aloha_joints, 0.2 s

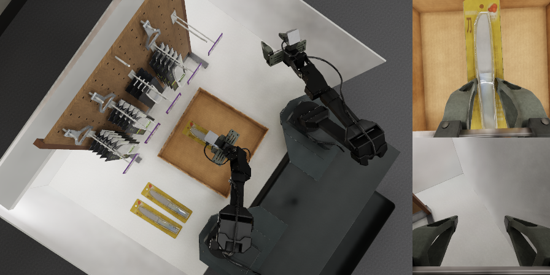R joints -29 -37 60 3 10 3, 288 -433 272, 75 -35 -56, -48 -87 -9, 68. L joints -64 15 31 -144 -41 87, 236 -3 109, 41 3 -91, 5 -100 -2, 28. Camera 251 54 1436, 3 -4 -100, -82 -57 0
[-1.114, 0.260, 0.533, -2.509, -0.717, 1.512, 0.41, -0.514, -0.651, 1.050, 0.044, 0.170, 0.049, 1.00]

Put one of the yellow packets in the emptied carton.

[-1.165, 0.333, 0.425, -2.533, -0.767, 1.488, 0.00, -0.514, -0.651, 1.050, 0.044, 0.170, 0.049, 1.00]
